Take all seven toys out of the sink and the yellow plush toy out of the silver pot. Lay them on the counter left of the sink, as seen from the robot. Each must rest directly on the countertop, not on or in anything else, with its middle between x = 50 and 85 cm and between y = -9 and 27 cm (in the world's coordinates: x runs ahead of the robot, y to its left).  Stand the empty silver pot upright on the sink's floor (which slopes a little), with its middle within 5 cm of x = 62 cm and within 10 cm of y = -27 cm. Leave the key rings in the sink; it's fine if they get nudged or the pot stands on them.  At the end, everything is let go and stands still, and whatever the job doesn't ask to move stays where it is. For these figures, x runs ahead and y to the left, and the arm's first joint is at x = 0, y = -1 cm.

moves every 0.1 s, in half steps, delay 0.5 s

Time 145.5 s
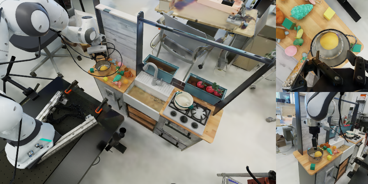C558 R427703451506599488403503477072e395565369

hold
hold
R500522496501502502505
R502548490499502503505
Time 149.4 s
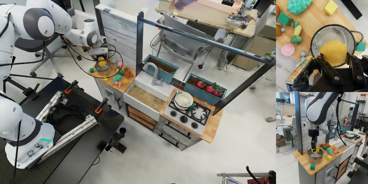C558 R427708453504599490403502476053e397569371

R502484490
R505494496
R504502498
R503506501
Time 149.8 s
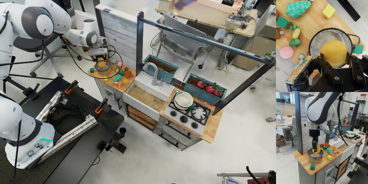C558 R426707450504599488403501477053e396568370

R503506503
R502506506
R502506506
R502506506
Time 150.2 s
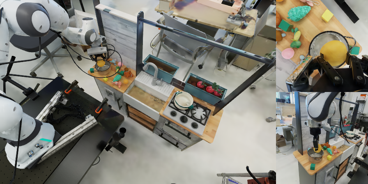C558 R426704449504599487403501477053e396564369

R502506506
R502506506
R502506506
R506476504500498500490
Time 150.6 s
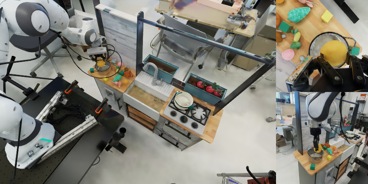C558 R426704448504599487403501478053e396564369

R510446502500496500490
R531436487500490500490
R550430465500484500490
R558438452498482501490
R566462435497478503490
R567484428497476503490
R564500431497474503490
R546530445500474504490
R529554461502474504490
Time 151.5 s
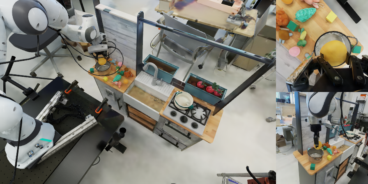C558 R431698449506599488403503475053e396561368

R514572477503474503490
R506586489503476503490
R502586495503480503490
R503574501502482504490
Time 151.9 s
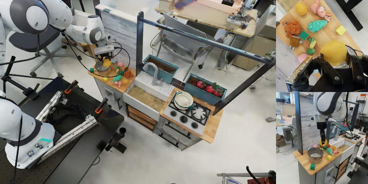C558 R443698439507599486406502466053e401559365

R504560509503486503490
R506548515503490503490
R506540515504492505490
R506528515504494505490
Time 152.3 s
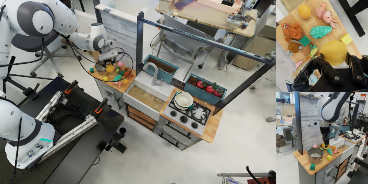C558 R445707435509599487409502459053e403562366

R506524515504494505490
R504522514504494505490
R502522514504494505490
R501520513504494505490
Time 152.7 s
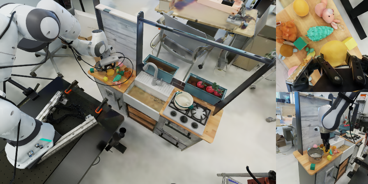C558 R445716434509599486411502455053e404568368

R501520513504494505490
R501522513504494505490
R501518513504494505490
R501512513504494505490
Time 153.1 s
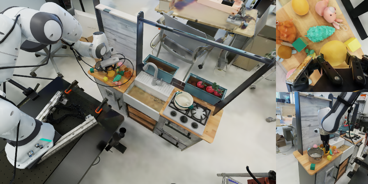C558 R446719434509599486411502455053e405571369

R501508513504494505490
R501504513504494505524
R501504513504494505524
R501504513504494505524
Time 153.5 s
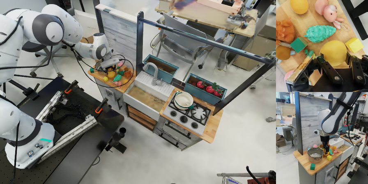C558 R446722434509599486411502455053e405573369

R502504510503496503517
R502504506503496503507
R499502503
R498502501
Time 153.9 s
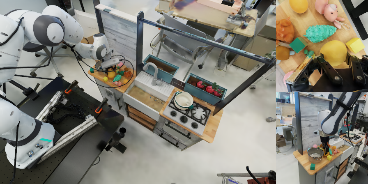C558 R446723434509599486411502455057e405574369

hold
hold
hold
hold
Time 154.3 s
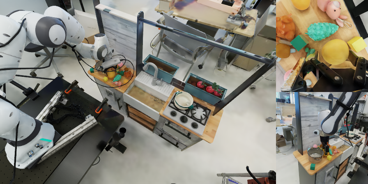C558 R446723436508599488412501453077e407574369

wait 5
R501470502
R500440504
R508412508507510497500
R514388507514520498500
R523398499520530500500
R533414490525540502500
R538444486528544505493
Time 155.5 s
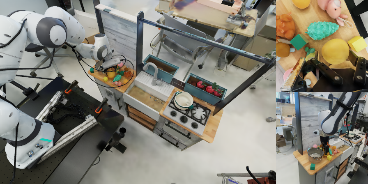C558 R446723436508599489412502452077e407574368

R538464488531546506493
R535480491532546508490
R535486496533546510494
R536486498533546512490
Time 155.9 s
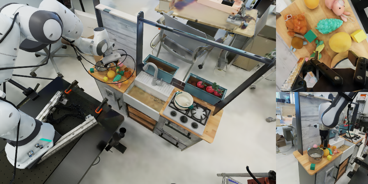C558 R451709442510600499409508460077e408566365

R540488502534546514494
R545490505532544514492
R546494506529540516500
R537498506523534514500
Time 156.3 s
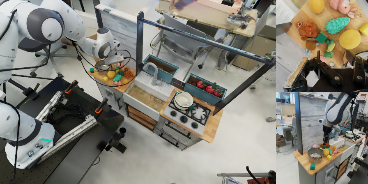C558 R459706442510599511403512478066e412563362

R526508511517524510500
R518516516512518508500
R511520521509512507500
R509520522507510506500
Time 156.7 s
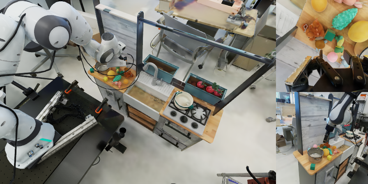C558 R467705443509596526400509499056e420564357

R510520519507510506500
R513518516506510504500
R513518516506508504500
R513516516504508505500
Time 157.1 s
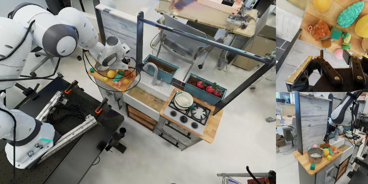C558 R472705443508594533401505510054e426566354

R508512514504508505500
R505508511504506505500
R501506508502506506500
R499504507502506506500
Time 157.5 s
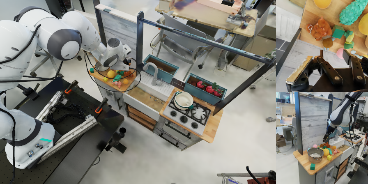C558 R474707445508594534401504512054e427569354

R498502505502504504500
R497502503502504504500
R497502503
hold
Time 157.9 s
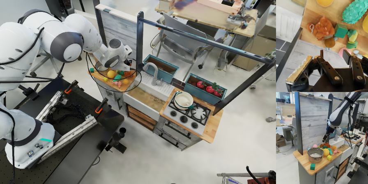C558 R475709446508593535401504513054e428572354

hold
hold
hold
hold
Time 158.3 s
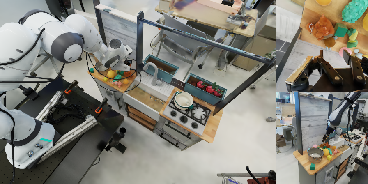C558 R475709447508593536401503515054e428572355

R501528508
R505556517496500500500
R508576525
R511584530
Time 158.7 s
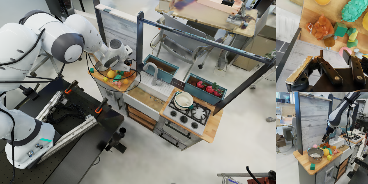C558 R475709447508593536401502516054e428573355

R511564526
R515552524
R516542522
R515534520
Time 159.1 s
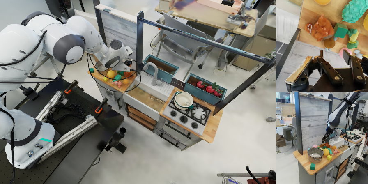C558 R475712448507593536401501515054e429575355

R513530516
R511522511
R509514507
R508506503496500495460
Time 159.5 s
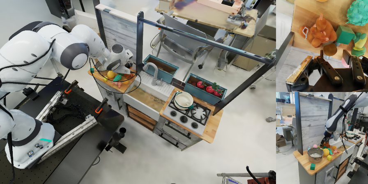C558 R475723451506593535401501515054e428586358

R507502501496500495460
R505500502495500498460
R504502500497502497460
R504502500497502497470
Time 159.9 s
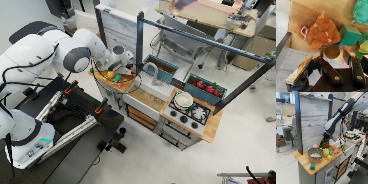C558 R476726453506593536401501515054e428591359

R504502498497504499472
R501502497498502501472
R501502497500502500472
hold
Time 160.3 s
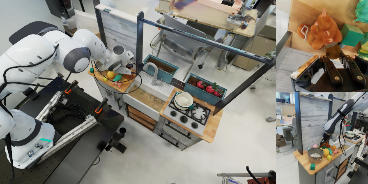C558 R477727453507593535401502514029e427592360

hold
hold
hold
R496492502
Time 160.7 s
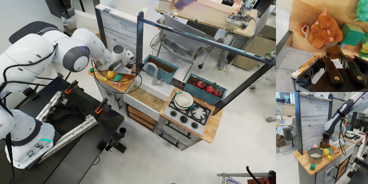C558 R477727453508594534401503515027e426592360

R493486505
R488486507
R483484512
R481484512
R481490512
R486496508
